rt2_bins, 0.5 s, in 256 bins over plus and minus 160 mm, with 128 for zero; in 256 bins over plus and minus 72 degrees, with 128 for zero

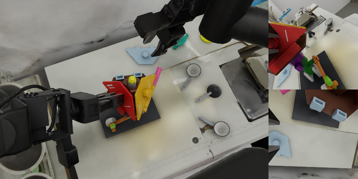R 473 -151 155, 9 37 -92, 98 11 14, 40. L 344 17 209, 7 -81 -58, 62 50 -61, 22. Camera 148 47 799, 32 -14 -94, -39 -92 0

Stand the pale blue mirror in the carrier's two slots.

0 162 122 71 96 138 149 157 128 128 128 128 128 128 255
